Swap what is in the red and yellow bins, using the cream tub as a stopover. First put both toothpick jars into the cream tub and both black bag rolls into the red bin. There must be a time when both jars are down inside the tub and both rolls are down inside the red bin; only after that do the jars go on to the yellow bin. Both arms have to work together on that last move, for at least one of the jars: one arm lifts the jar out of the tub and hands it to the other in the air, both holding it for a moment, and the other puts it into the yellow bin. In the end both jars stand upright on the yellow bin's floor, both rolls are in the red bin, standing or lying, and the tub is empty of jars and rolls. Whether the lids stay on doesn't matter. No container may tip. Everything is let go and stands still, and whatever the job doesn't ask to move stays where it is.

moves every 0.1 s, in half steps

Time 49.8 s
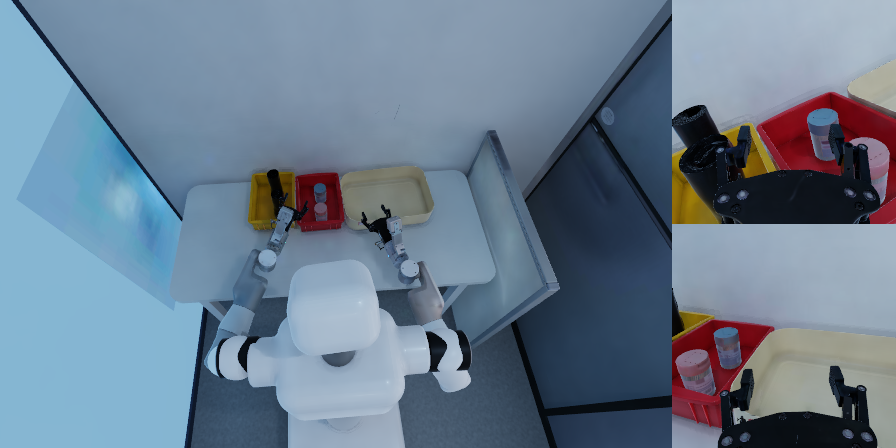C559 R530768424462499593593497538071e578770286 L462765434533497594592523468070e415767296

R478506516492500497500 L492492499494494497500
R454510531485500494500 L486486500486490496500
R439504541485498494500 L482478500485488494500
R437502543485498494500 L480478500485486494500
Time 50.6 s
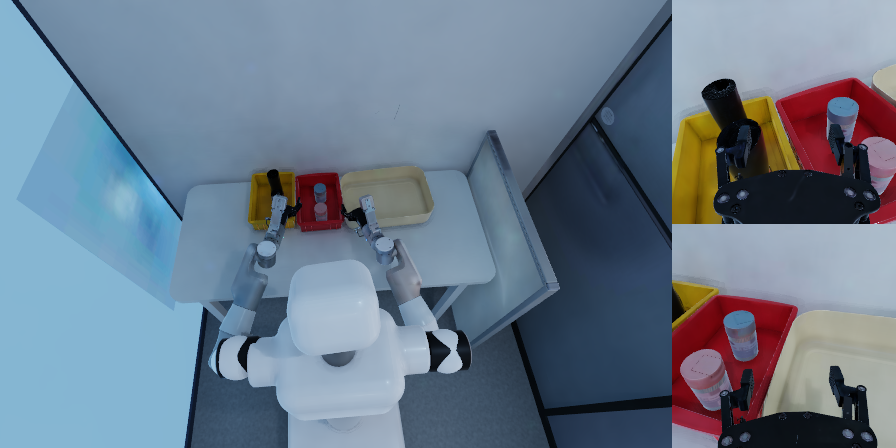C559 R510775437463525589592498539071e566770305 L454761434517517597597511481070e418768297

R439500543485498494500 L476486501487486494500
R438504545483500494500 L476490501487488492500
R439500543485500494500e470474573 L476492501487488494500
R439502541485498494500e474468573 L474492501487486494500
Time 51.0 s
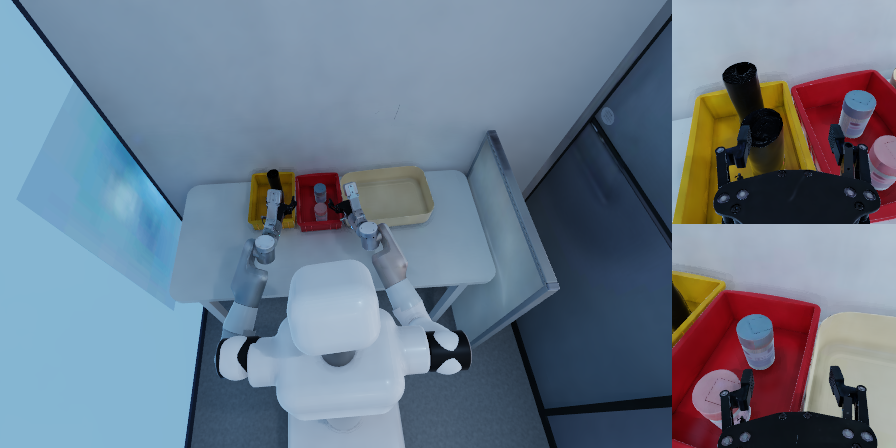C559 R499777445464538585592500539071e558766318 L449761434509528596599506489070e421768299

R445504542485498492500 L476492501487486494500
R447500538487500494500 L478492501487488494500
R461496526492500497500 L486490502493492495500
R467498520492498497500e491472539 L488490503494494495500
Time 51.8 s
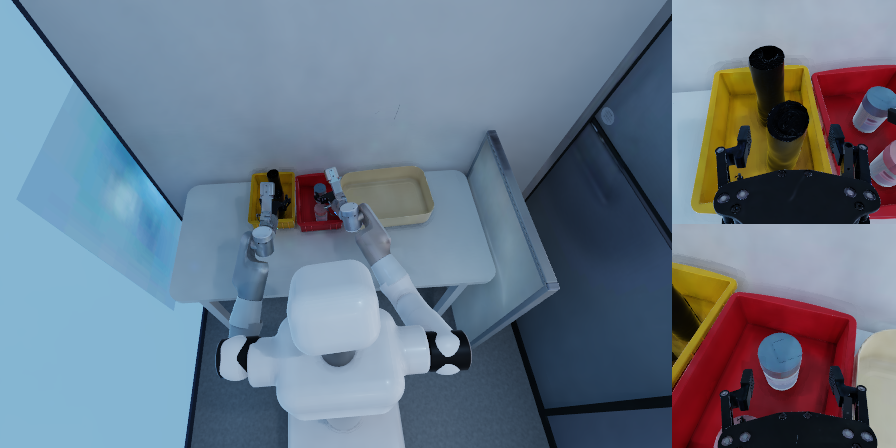C559 R486779454466551579592500540071e550756334 L443761434500539592600501499070e427769304

R485498510496500498500e503478525 L494496501
R487500509e507478527 L496496502496498498500
R492498513498500496500 L494498501
R493502511496500498500 L492496503498496498500e495496509
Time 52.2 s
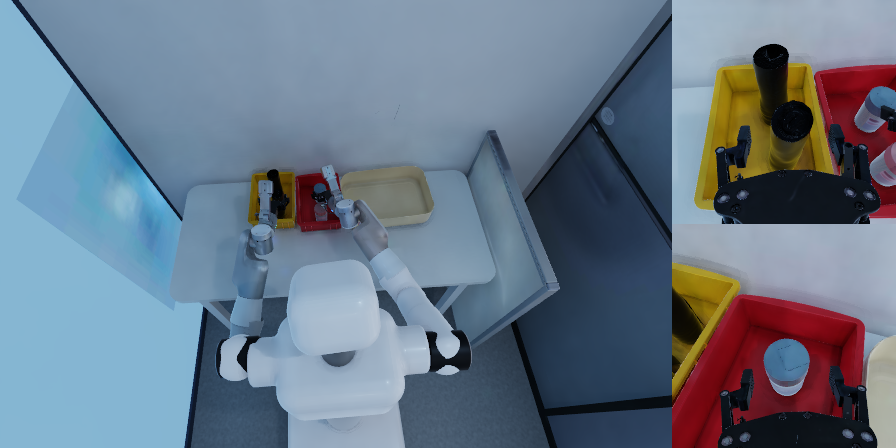C559 R483780456467554577592500540071e550753338 L442760434499542591600500501070e428769305

R491498505 L494500501
R494498501
Re509492509
Re509492507
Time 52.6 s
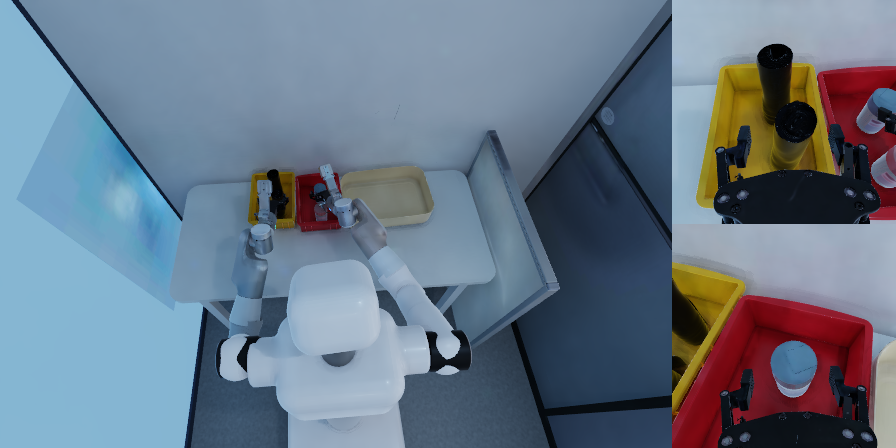C559 R482780456466554577592501540071e549751339 L441760434498542591600500502070e427768305

R506498505
R506498503
hold
hold
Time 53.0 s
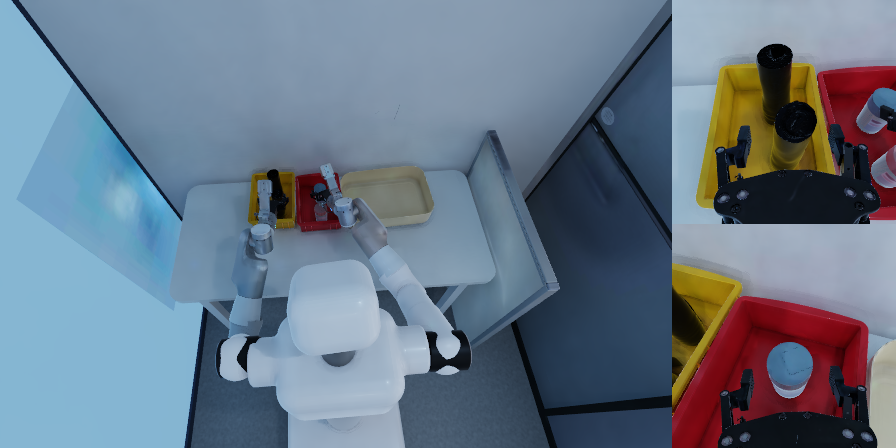C559 R482780456466554577592500540071e550751340 L441760434498542591600500502070e427768305

hold
hold
hold
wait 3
R495512509 L507510505
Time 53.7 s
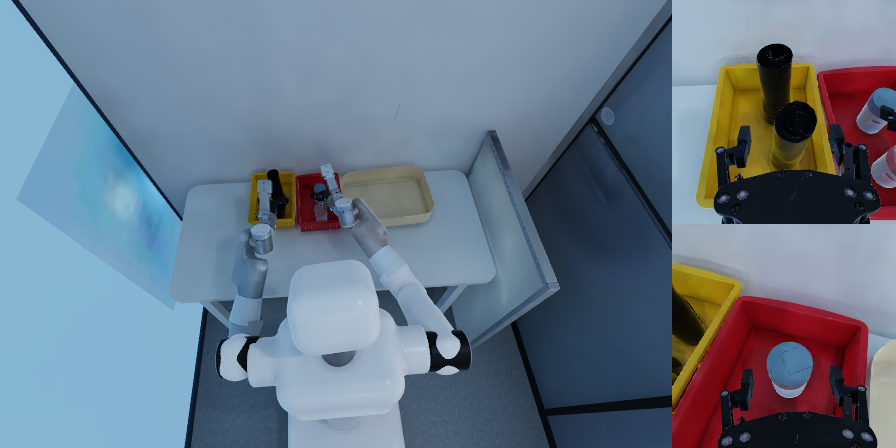C559 R483780456466554577592500540071e550751340 L441760434498542591600500502070e427768305

R492524517 L513520510
R488530519 L512538521
R488528517 L505550531
R488522515e494476519 L501548530
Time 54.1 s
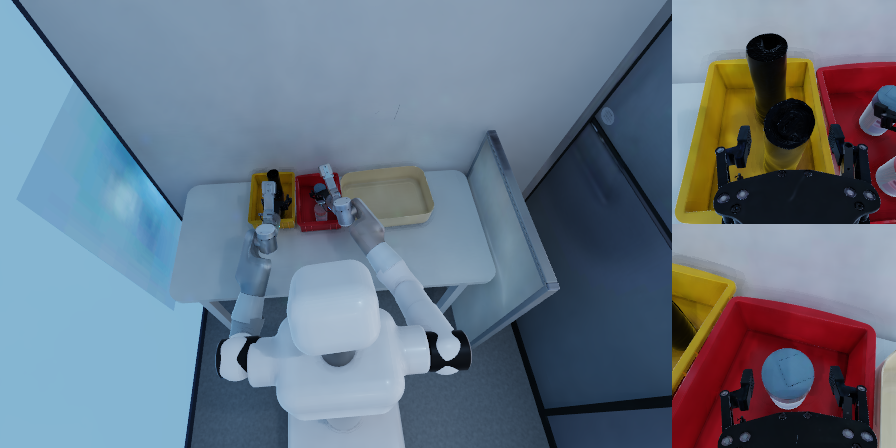C559 R481785460466554577592501540071e547748342 L443768439498542591600499502070e427768306

R489520511e496476520 L499540526
R499512512 L498526518
R501510508 L499518512
R494506501498500500468 L499506506500500500460
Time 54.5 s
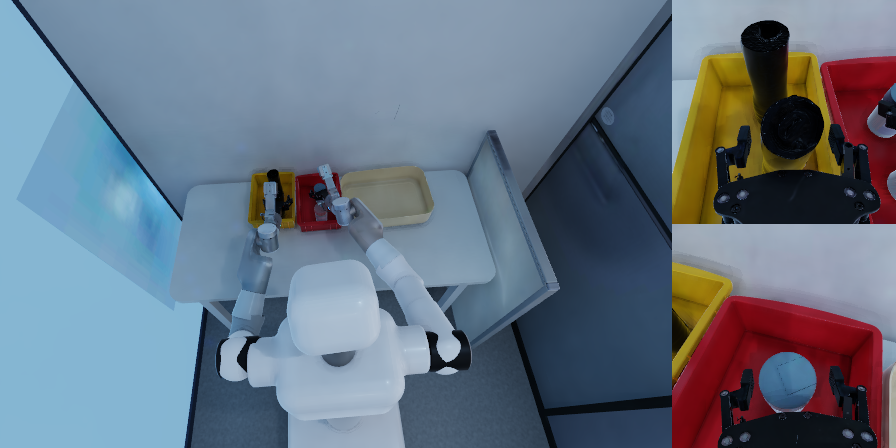C559 R481787462467554577592500539066e547745345 L443774442498542591600500502065e427768308

R494502499498500500468 L500502502500500500460
R494500499500498500479 L502500502500500500463
R498500500500500500491 L502500500500500500478
R498502500500500500491 L502500500500500500478
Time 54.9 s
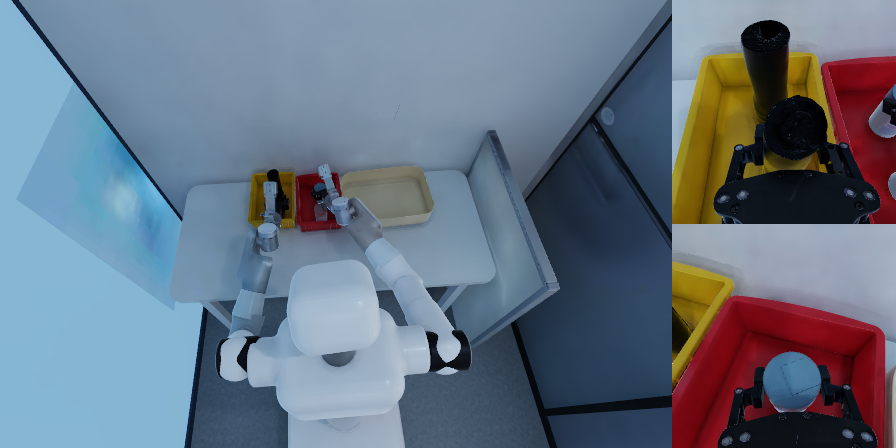C559 R480787462467554577592500540049e546744345 L443774442498542591600500502043e427767308

R498502498500500500491 L500500500500500500479
R496480498 L500478500
R498460498 L500458500
R502432502 L500428502
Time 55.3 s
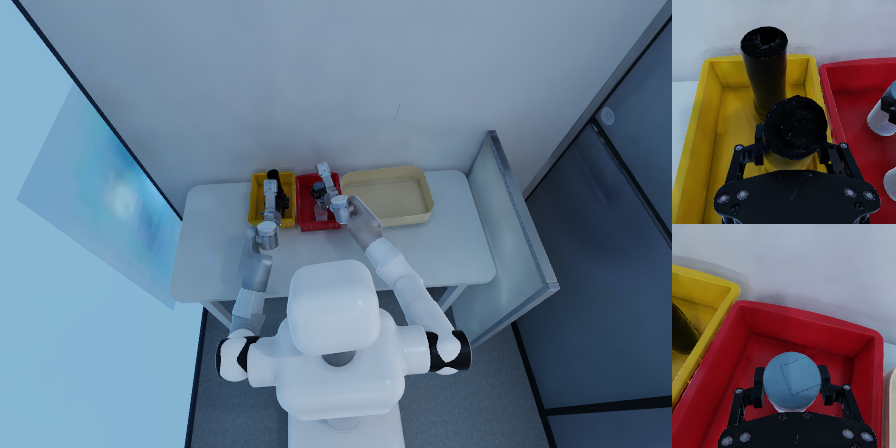C559 R480783462467555576592500540049e547744345 L443770442498544590600500502043e428767310

R504416504e524478519 L498410504
R501406506e524472523 L497400506
R505406507 L497400506
R502424504 L500416504e492480535
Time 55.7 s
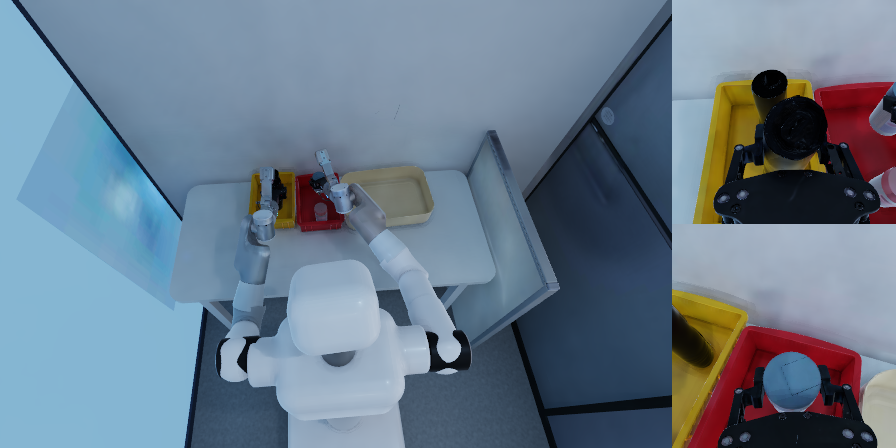C559 R480767462467555577592500540049e550740348 L443754442498544590600500502043e429765316

R502442504 L500434504e487482529
R504470504 L496464504
R502486504 L498482502
R502498500 L498494500
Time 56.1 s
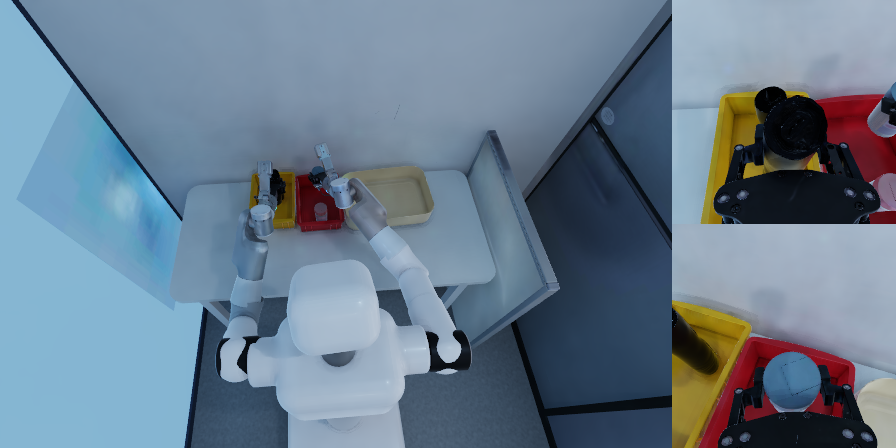C559 R480761462466554577592500540049e550739349 L443748442498543590600500502043e428763319

L498496500
L498496500
L498496500
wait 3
R532500500 L511498511500502500490
R561500499 L524498521500504500490
R554502500 L524500517
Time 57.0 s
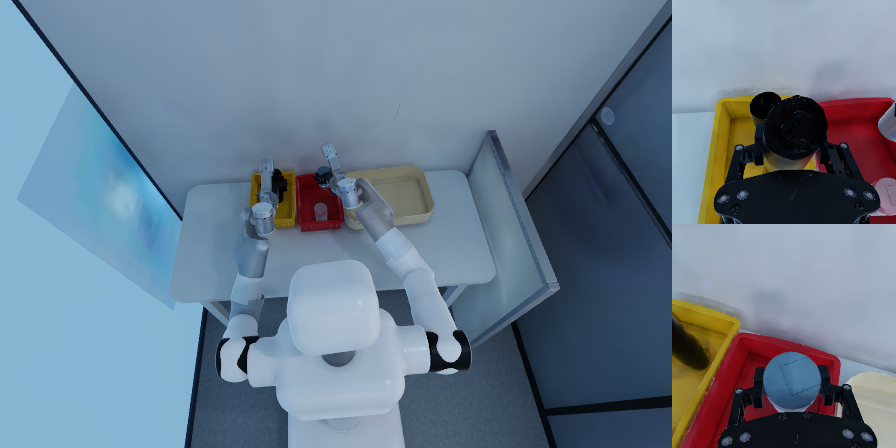C559 R487761462467554577592500539049e556740349 L445747444499542591600500501043e428762321

R553502498 L528500519500504500490
R559500495 L535500526500506500490e489482523
R579502499 L543500531500508500490e489478529
R551502498 L522498521
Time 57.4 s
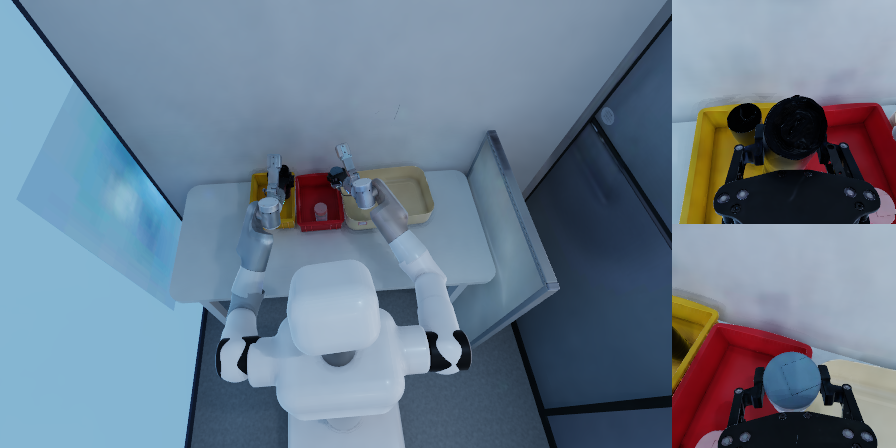C559 R498761461467554577592500539049e565742347 L451747449503542591600499497043e427759325

R551502498500502500490 L524498521500504502490
R559500495e551498490 L535500526500506500490
R579502499e562496487 L543500531500508500490
R552500500 L528500519e494482519
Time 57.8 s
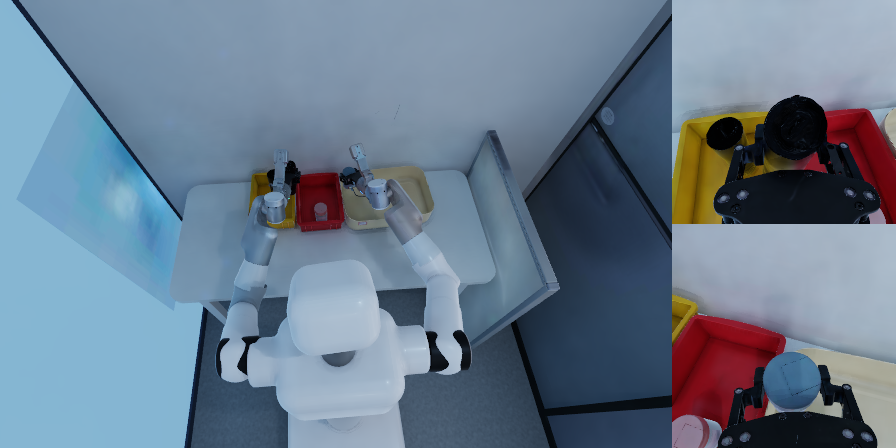C559 R510761461467554577592500539049e574742344 L457747454506542590600499493043e429756329

R549500497 L528498521500504502490e492480521
R559500495500502500490 L529500527500504502490
R581502499 L539498531500506502490
R549502497 L530498520
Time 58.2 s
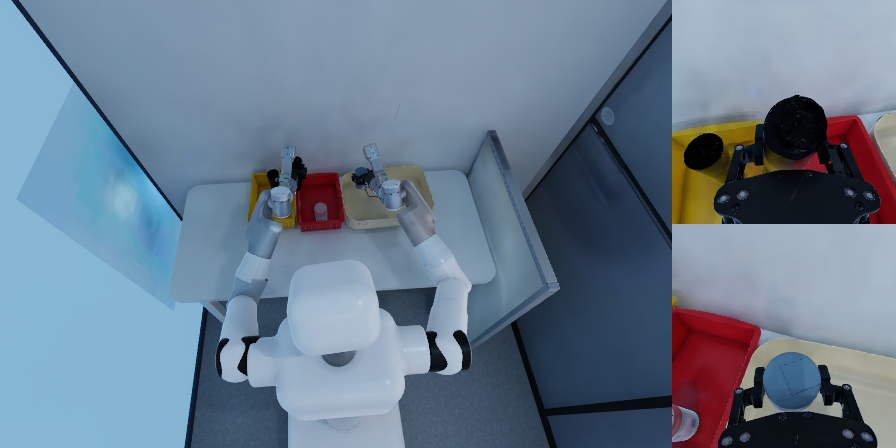C559 R521761460469555578593500538049e581742341 L463747459509543590600500491043e429752333

R551500498 L528500521500506500490
R559500495 L533506526500506500490e502480520
R581500499 L539510531500506500490
R552500500 L526504519
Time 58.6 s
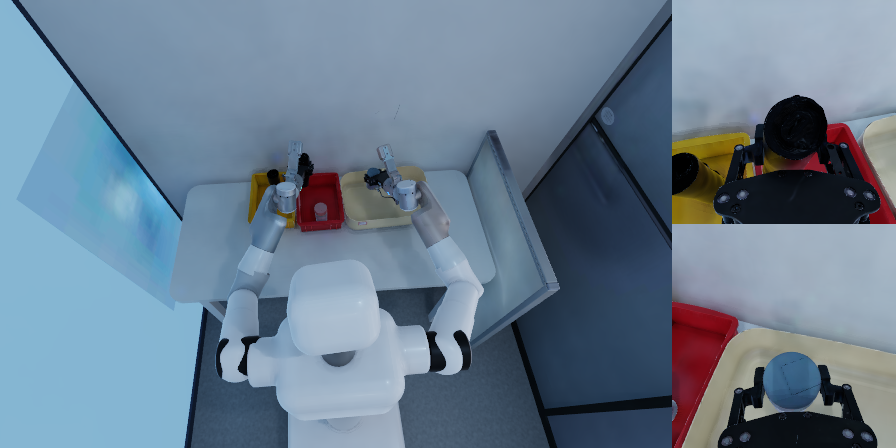C559 R532761460468555577592500538049e588741339 L468748463512542590599499487043e430749337

R551500498 L517518512
R559500495 L517534512500504502490
R579500497500504500490 L521548510
R552500500 L511530507
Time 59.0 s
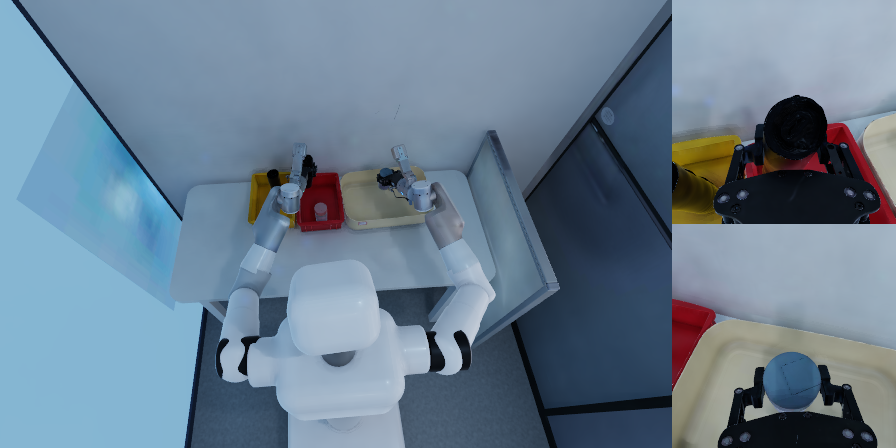C559 R545761459469554578593500537049e595739335 L471754466513542590599500485043e431749337

R538522498 L508534503
R541544497 L504546500
R553558496 L502560496e491508491
R532566498 L502560496e489506491
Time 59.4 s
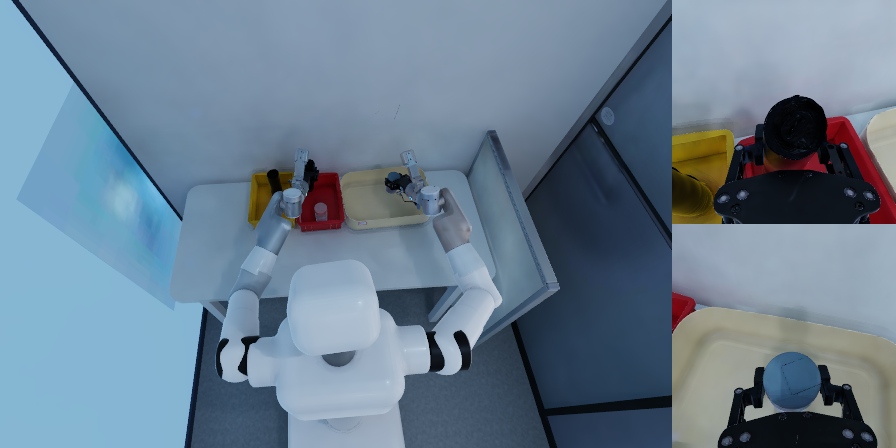C559 R552768459469554578593500537049e598740332 L472762466514542590599499485043e431750336

R512568499 L498550498
R498566496 L500544498
R494552495 L500536498
R496534498 L500526498
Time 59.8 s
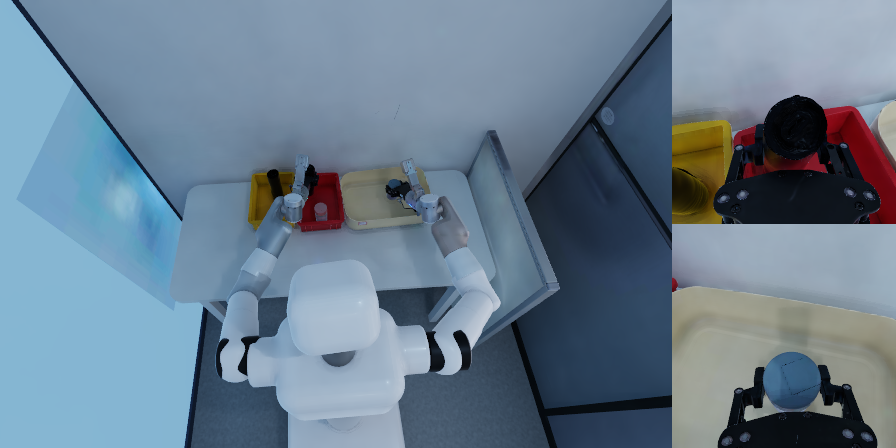C559 R554778459469554578593500536049e598742331 L472768466513542590599500485043e430750335

R496528500 L502520498
R496524500 L502518498
R494526497 L504518496
R496522500 L504516496
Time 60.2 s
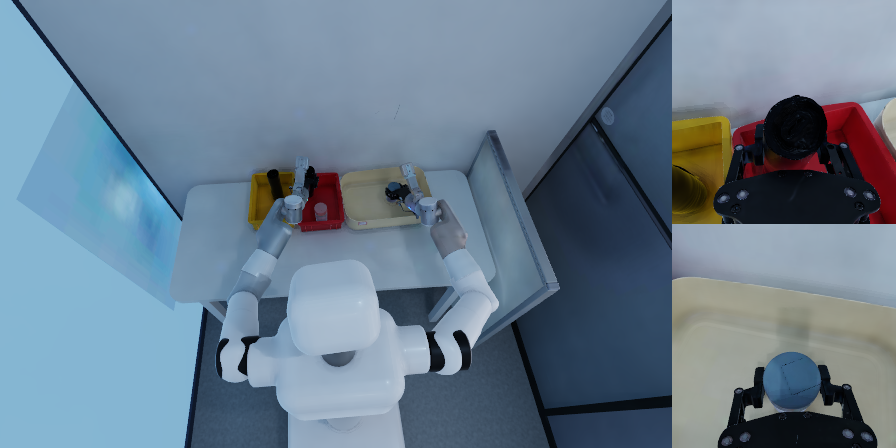C559 R554782459470554578593500536049e597743330 L472770466513542590599500485043e430751335

R494520499 L504516498
R496518500 L502514498
R496518498 L504514498
R496518500 L504514498
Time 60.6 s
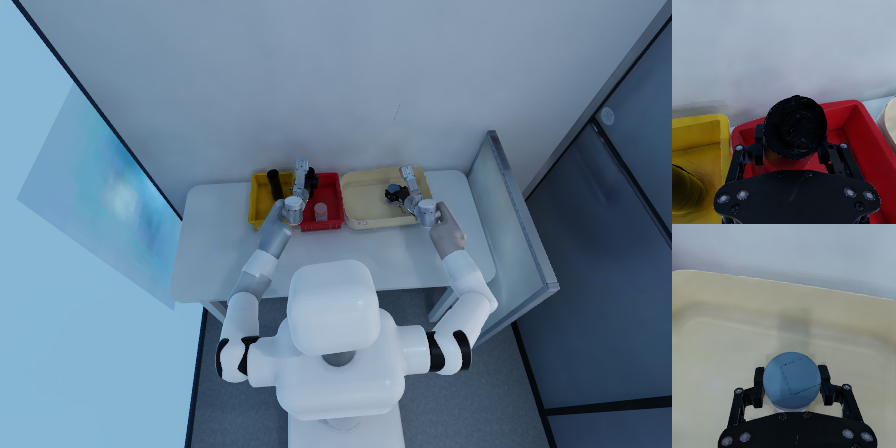C559 R554786459470554578593500536049e596743330 L472772466513542590599500485043e430751335

R494512499 L504512496
R494506499 L504508496e492498501
R496502500 L504504498e492496501
R496502500
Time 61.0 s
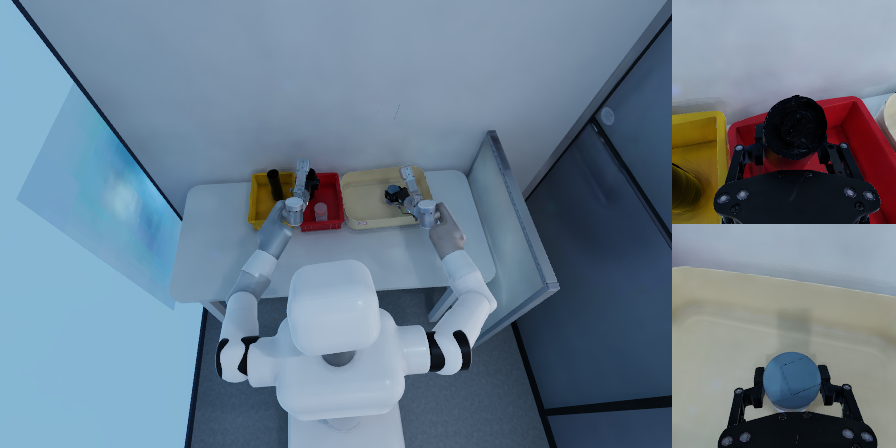C559 R554787459470554578593500536049e596744330 L472773466514543589599500485043e430751335

R496502500
R496502500
hold
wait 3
R500500500500500500522 L500500500500500500528
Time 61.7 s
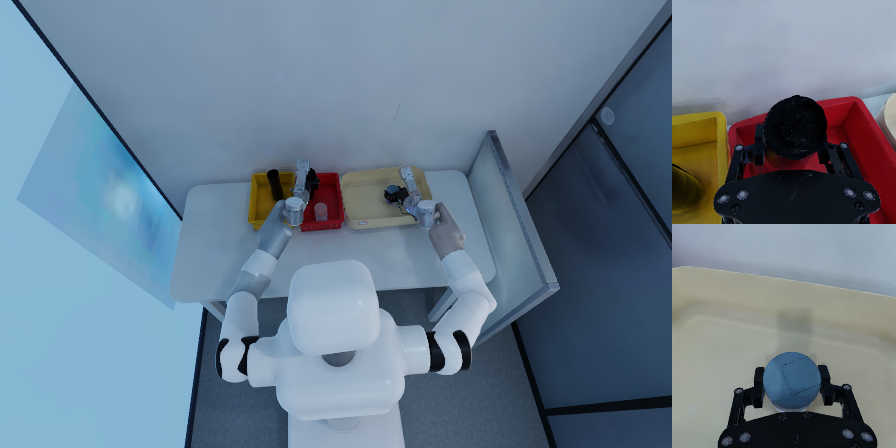C559 R553787459469554578593500537051e596744330 L472773466514543589599500485045e430751335

R500500500500500500522 L500500500500500500528
R500500500500500500517 L500500500500500500522
L500502498500500500506
hold
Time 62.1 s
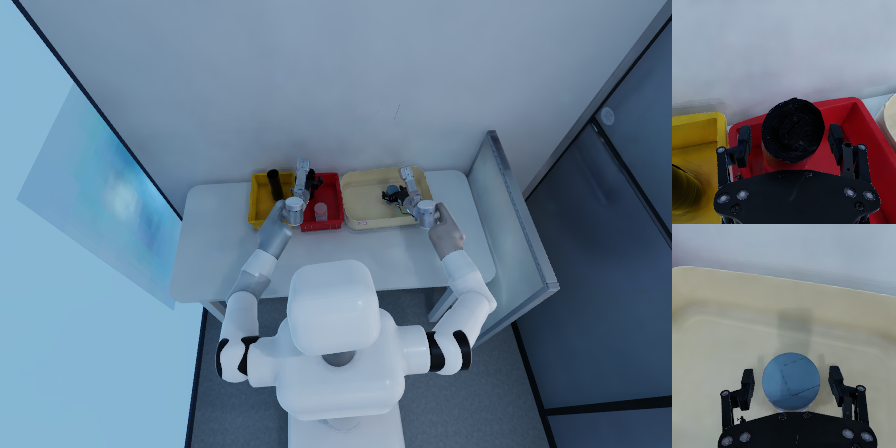C559 R553787459469554578593500537070e596744330 L472773466514543589599500485070e429751335

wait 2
R506474485 L499490494
R511448471 L497476490
R514458480 L499480494
R486470478 L495472493
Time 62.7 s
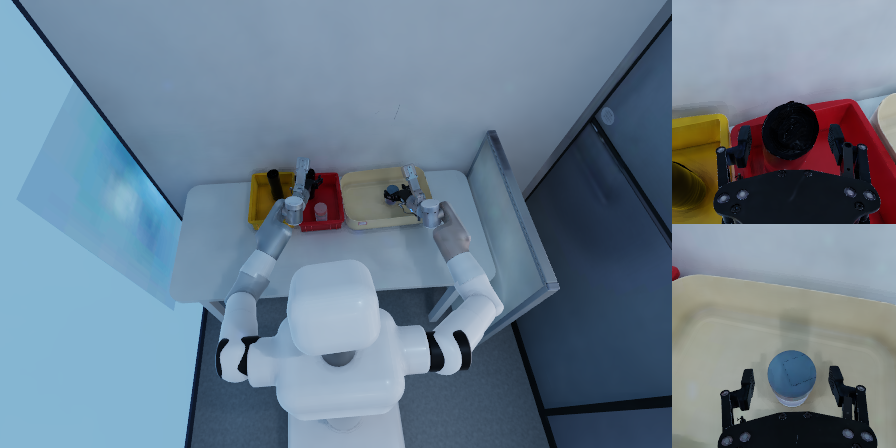C559 R554780455469554578593500537070e599743327 L472770464514543589599500485070e428751335

R457474469 L496462485
R451468472 L495456487
R444480478500496500500 L493460487
R434488478 L487462486
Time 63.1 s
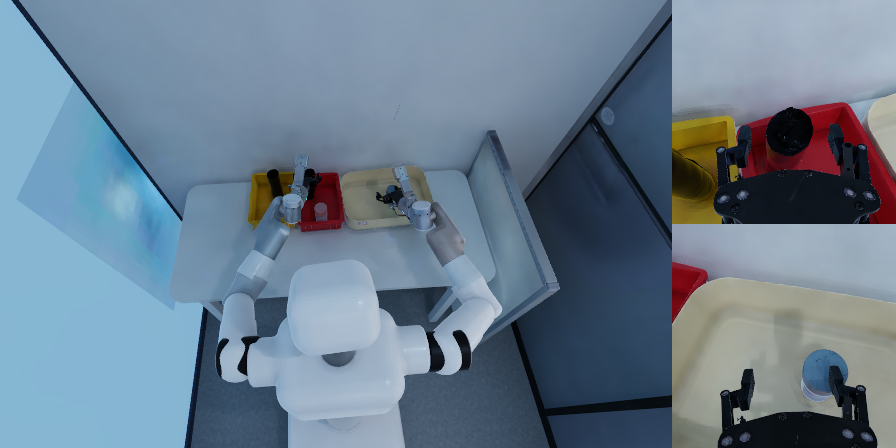C559 R544776450469555578593500537070e598745326 L471762462514543589599500485070e427751334

R426490477500496502500 L485458486
R424494477 L473474489502496498500
R424496477500496500500 L461488491502492498500
R422496477 L453500493500492500500
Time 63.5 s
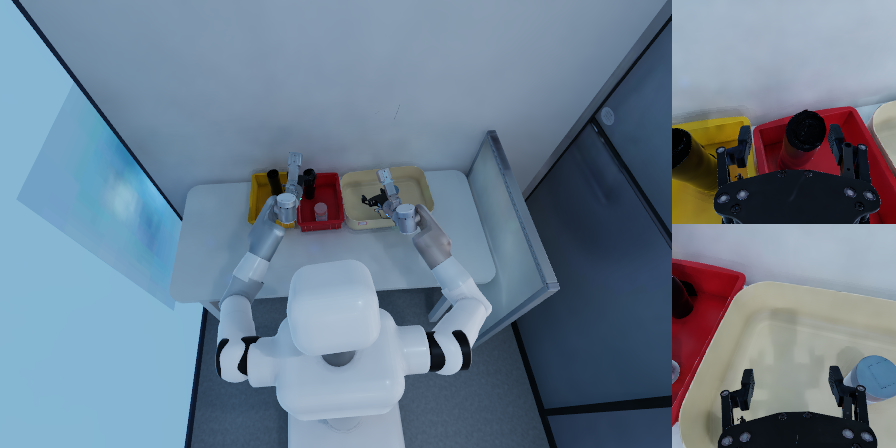C559 R530775446468555577592500539070e593749327 L466757459511542590599500488070e424752332

R424498477 L452502495498492500500
R424500477500496502500 L450504496498492500500
R422502475 L452504497500492500500
R426504477500496500500e456524501 L450506496500492500500
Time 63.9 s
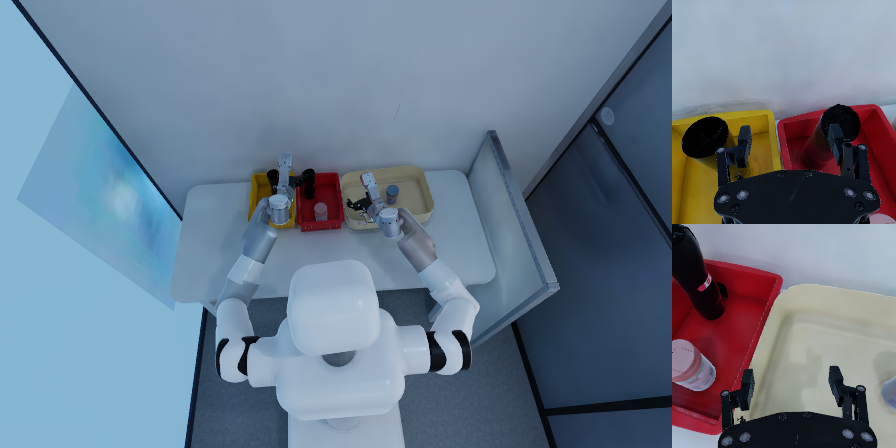C559 R516775441466555577591500540070e586753329 L457758459506542590600500493070e421752330

R422506477 L450506496500492498500
R424508477 L450504496500492498500
R424510475500496502500 L452506497500492500500
R428512476 L454504497500492500500
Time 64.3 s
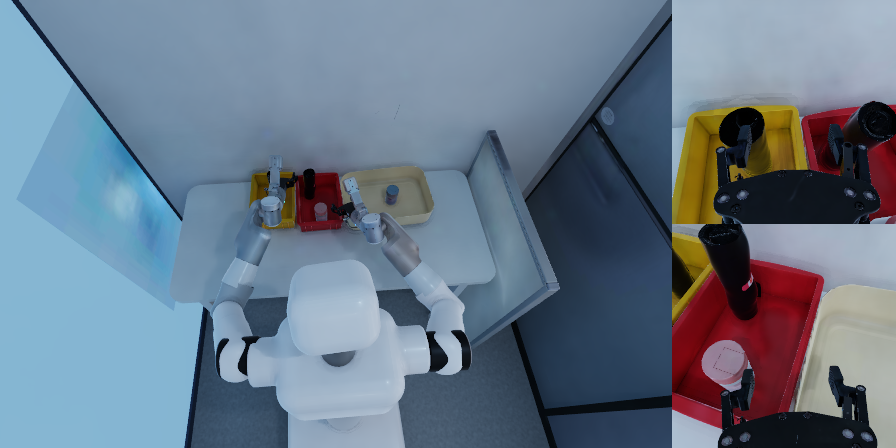C559 R501776437465554576591500542070e577756329 L448759458502542591600500498070e418753328

R438512481 L458504495500492500500
R455508487500498500500 L468502496
R463506490 L476502497
R471506493 L478502499500496498500
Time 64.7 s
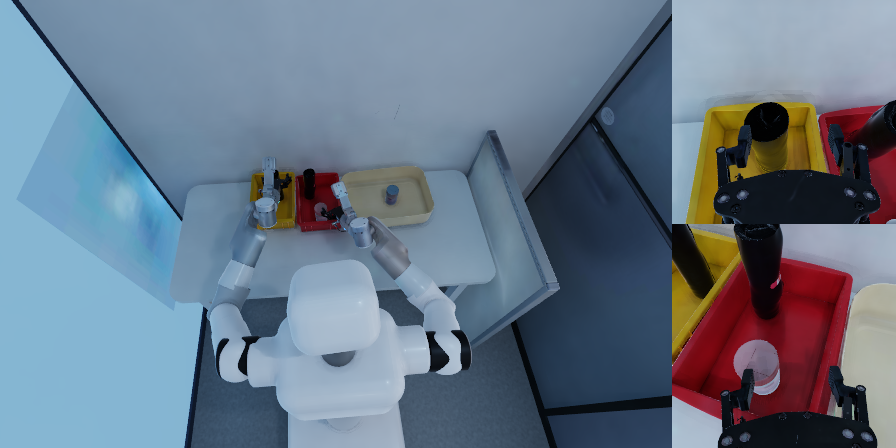C559 R492778435464554576590500543070e571758329 L442760457499542591600500501070e416753326

R469504490 L478502499
R477504493500498500500 L484502498
R481504494 L486502498
R484502496 L488500499500498500500
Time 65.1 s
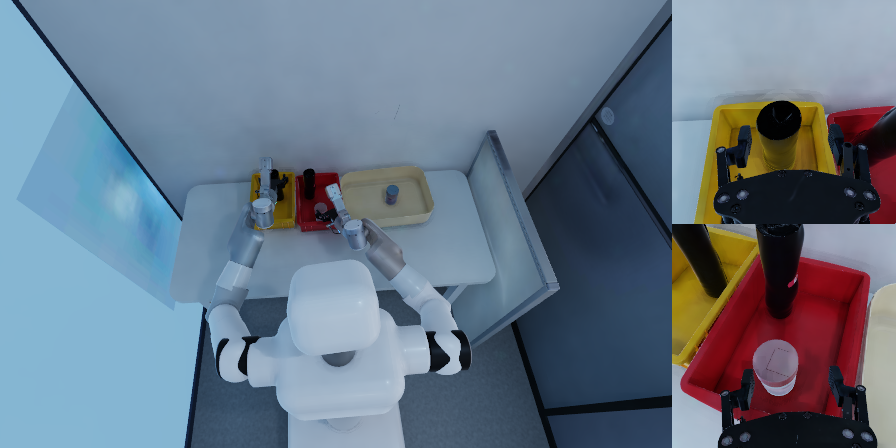C559 R487779433463555575590500544070e569759329 L439760457498542591600500502070e415753325

R486500496 L488500501
R486502496 L490500501
R486502496 L488500501500498500500
R490502497 L490500499
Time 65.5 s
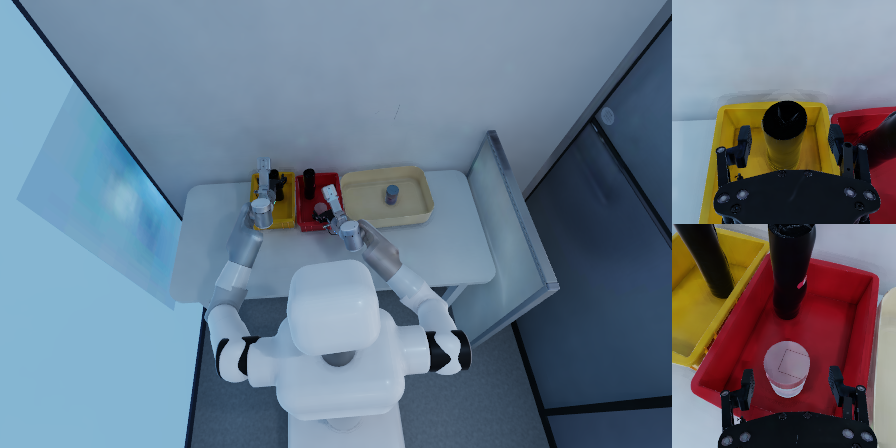C559 R485779432463554575590500544070e567759330 L438760457497542591600500503070e414753325

R496502500 L492500499
L496500500
hold
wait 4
R495512507 L499518512
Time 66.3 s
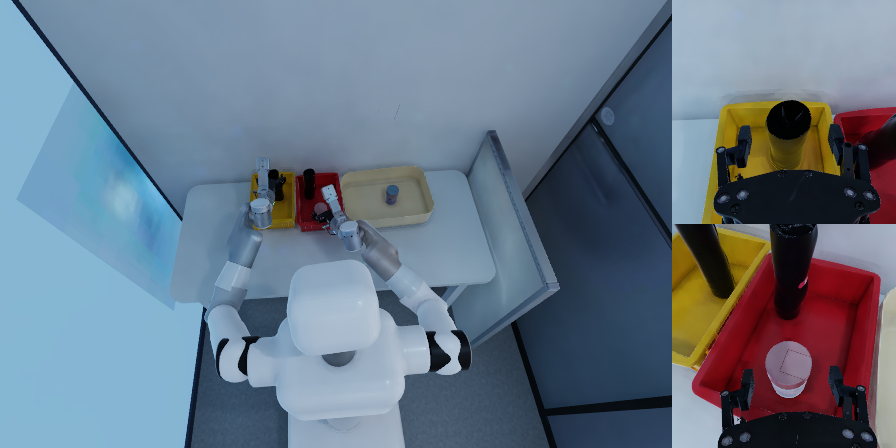C559 R484780433463554575590500544070e566759330 L437761457497542591600500504070e414753325

R490522517 L499536524
R488526519 L501548530
R490524521 L503544530
R490522517 L501538526
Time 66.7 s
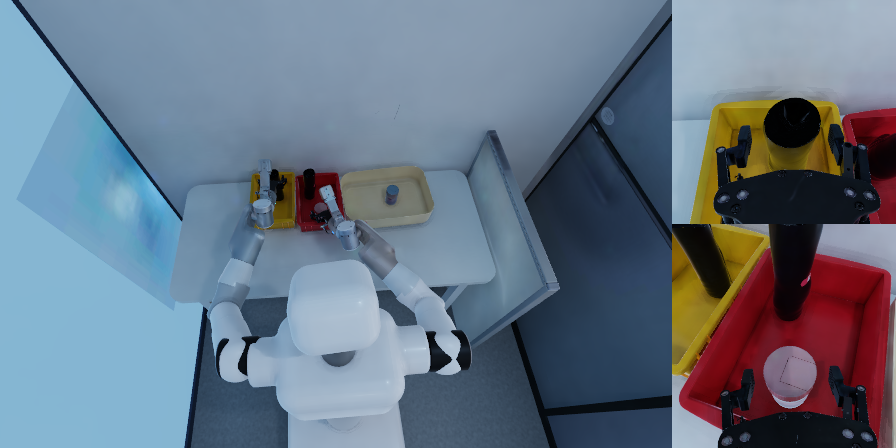C559 R482785436463554575590500544070e564758331 L437770463497542591600500504070e416752327

R492518515 L501530522
R493510511 L502520516
R495506509 L503512512
R496502504500498500469 L503504506500500500460
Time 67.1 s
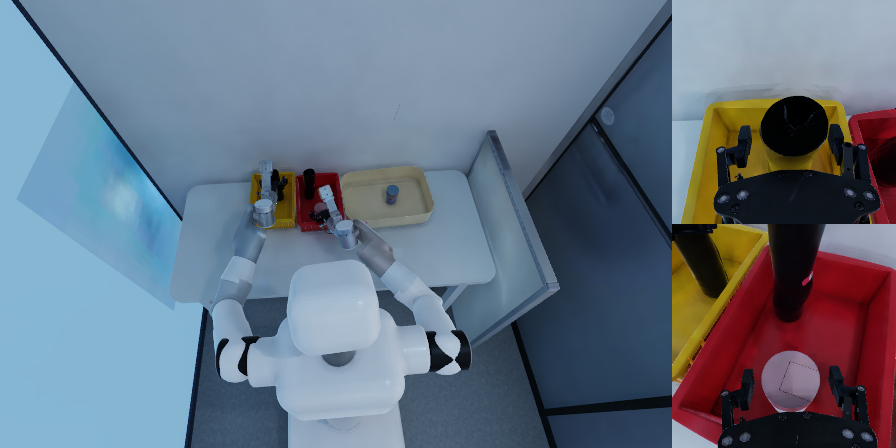C559 R481788438463555575590500544065e563757333 L436774465497543590600500504064e418752329

R498500502500498500469e507494507 L504500504500500500460
R500498502500500500479 L502498502502500500463
R506498505500500498490 L502498502502500500477
R504498502500500500490 L502500500500500502479
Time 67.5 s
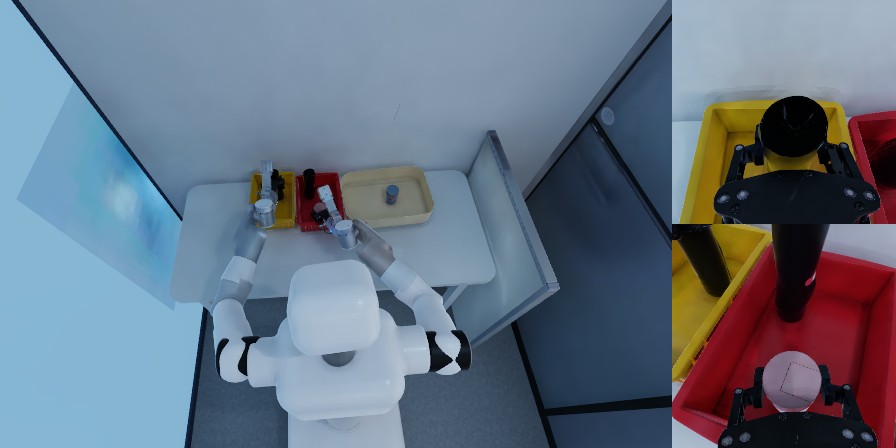C559 R480788438463555575590500544050e563757333 L437774466496542591600500504043e418752329

R504498502500500500490 L502500500500500502479
L502498500500500500479
R502478500 L502478500
R500458500 L502458500
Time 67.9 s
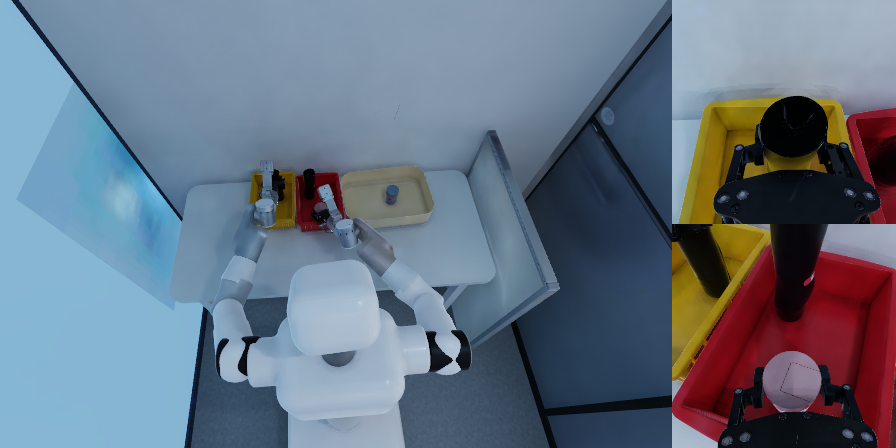C559 R481787438463555575590500544050e563756334 L437773465496543590600500504043e418752329

R500430502 L498426504
R498416502 L495408506
R496406504 L495400506
R494406503 L498402504
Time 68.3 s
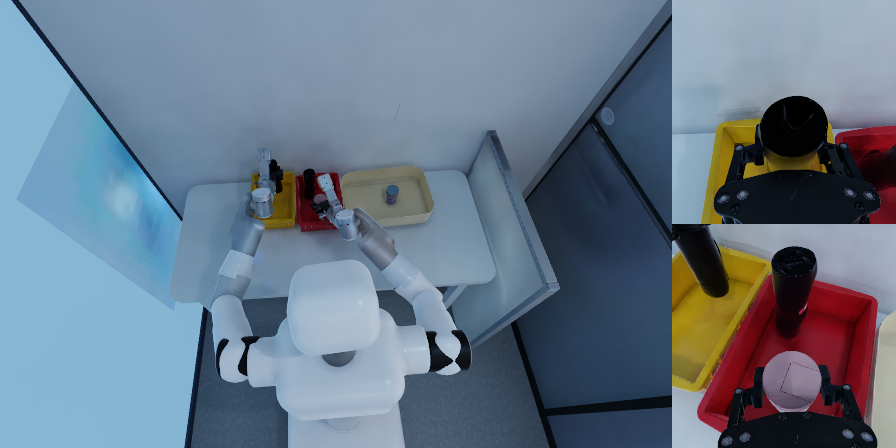C559 R482771438463556575590500544050e562754336 L437757465496544590600500504043e417748332

R496422502 L496420504
R496440502e504480521 L498436504
R496470500e508484515 L498466502
R500486504 L500482502
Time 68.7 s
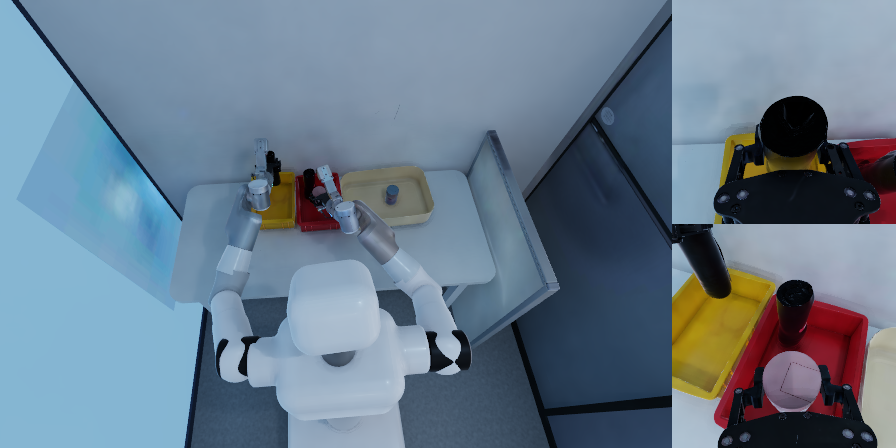C559 R481761438463555575590500544049e562751339 L437748466496543590600500504043e417746335

L500494500
L498494500
L498496500
L500498500
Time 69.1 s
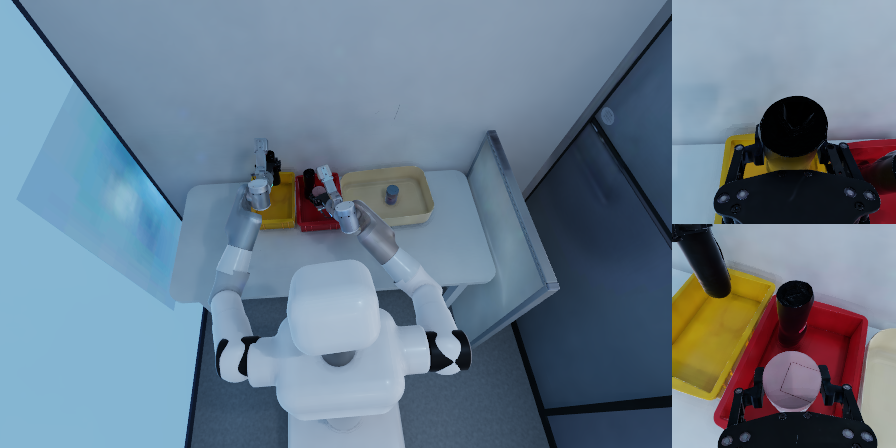C559 R481761438463555575590500544049e563751340 L437747466496542590600500504043e417746334

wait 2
R529500509 L526498487500506500490
R556500520 L553498474500510500490
R552498520 L543504479500508500490
R550496520 L549510477498508500490
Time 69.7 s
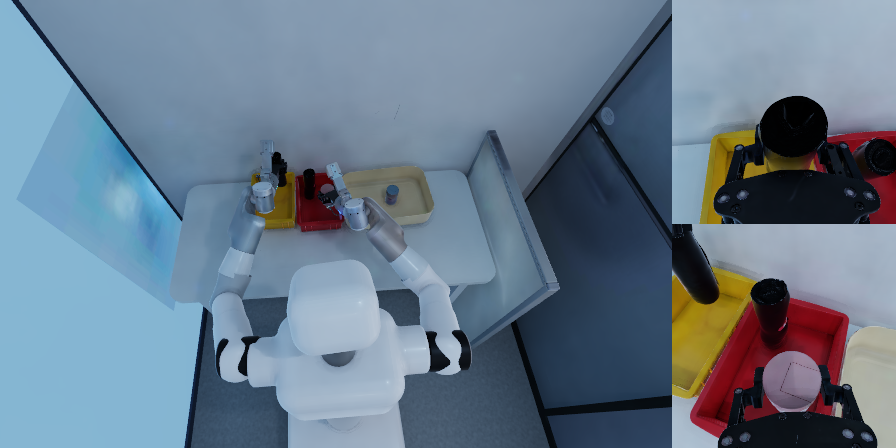C559 R489761441463555575590500545049e569750340 L444746462500542591600500500043e418748333

R556496520 L560510471498510502490
R577496529e562476503 L574508466500512500490
R552498520e544480503 L549510477500508500490
R552498520 L547510477498508500490
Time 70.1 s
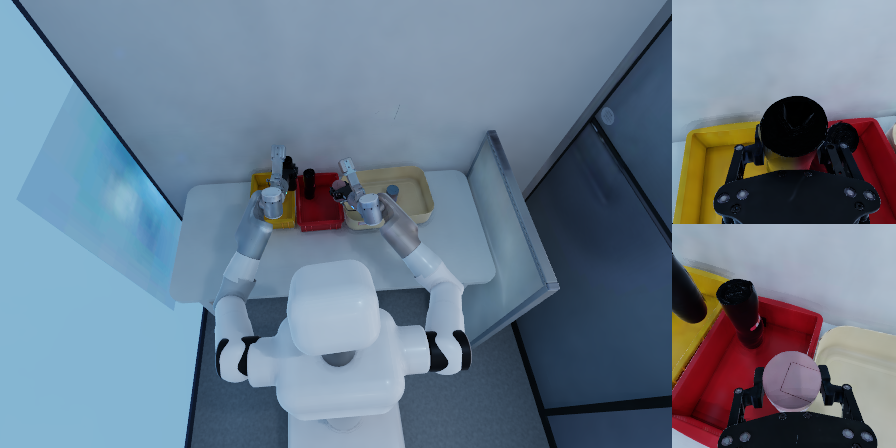C559 R499761445463555575590500544049e576747340 L454746458506541591600500494043e420750332

R558500521 L558508470498510500490
R577500529 L574506466500514500490
R554498520 L549508477498508500490
R552498520 L547508477498508500490
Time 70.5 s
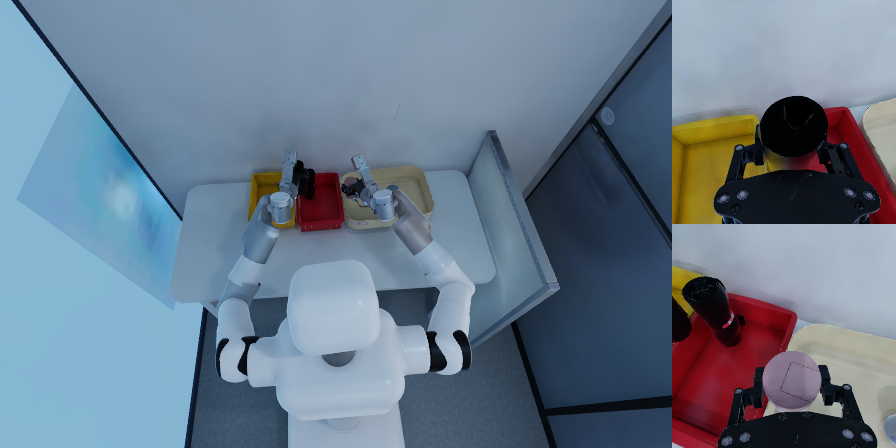C559 R510761449462555575589500545049e584743339 L465746452512542590599500487043e422752330

R558500523 L558506470500510500490e500504496
R579500529 L573508464500514500490e502504496
R550500518 L545508479500508502490
R541522515 L534530482498506502490
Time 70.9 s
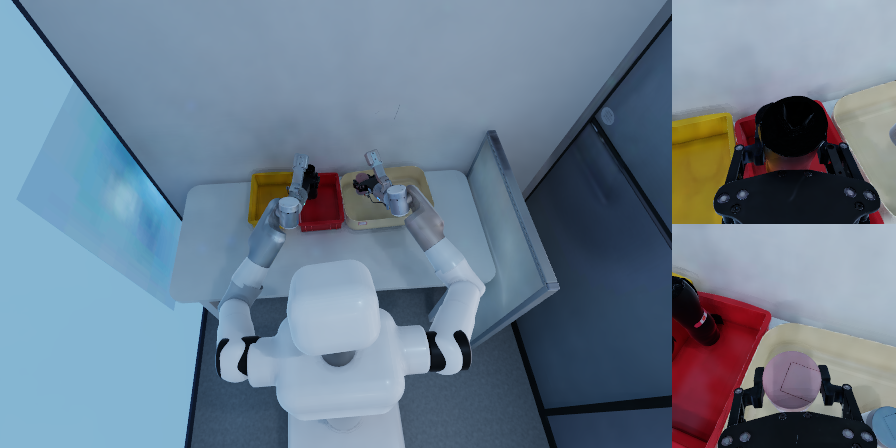C559 R521761453462554575590500545049e589740339 L475747448517541589598500481043e423754330

R539544514 L540552480498506502490
R551556516 L545562477498508500490
R531566508 L526570485
R512568499 L507574493
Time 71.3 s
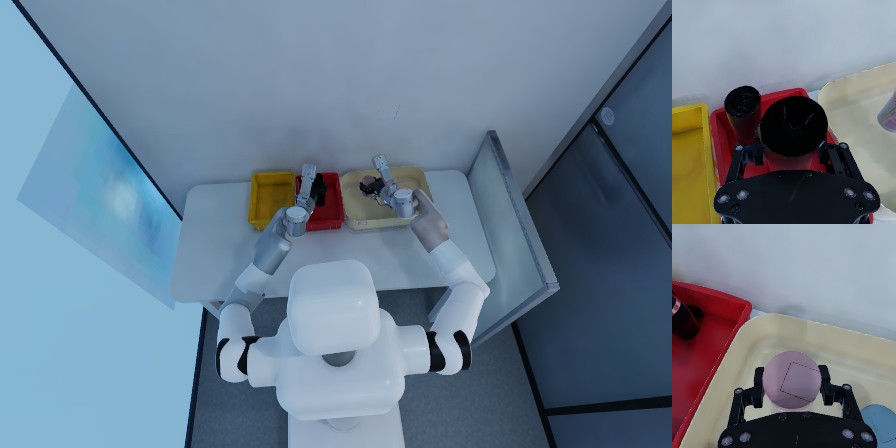C559 R528771456463554576590500544049e591741337 L482757445521541589597499477043e423756326

R501566494 L498572496
R496552496 L500558496
R496534498 L500540496
R496530496 L498534496
